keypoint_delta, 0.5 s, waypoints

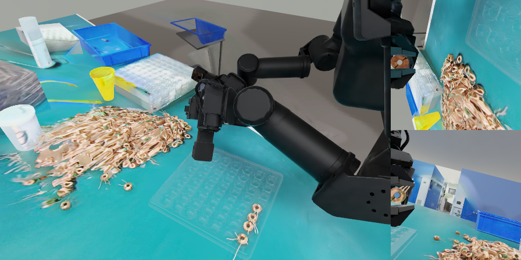R -5 430 657, -64 -7 -76, -24 97 12, 29. L 1 435 628, -21 59 78, -97 -23 -9, 20. Camera 590, 0 63 78, 100 0 0

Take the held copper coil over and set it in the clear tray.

R510486517485531503484535526 L495493475514526483490528471
